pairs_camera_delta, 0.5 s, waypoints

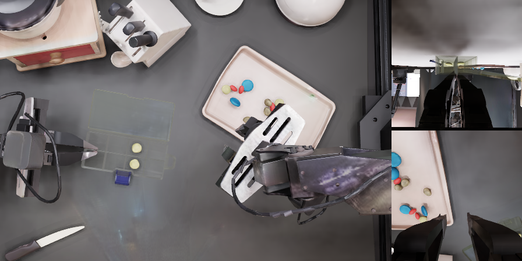R 65 18 642, -20 -7 98, -63 78 -7, 25. L -174 32 649, 84 11 54, 9 -99 6, 1. Camera 702, 12 -4 -99

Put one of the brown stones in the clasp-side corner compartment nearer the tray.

R: position x=+37 y=-6 z=+18 rotation rx=-5.2 ry=+5.5 rz=-9.9 | L: position x=-10 y=-1 z=+8 rotation rx=-0.1 ry=-2.7 rz=-0.5 grip=-1
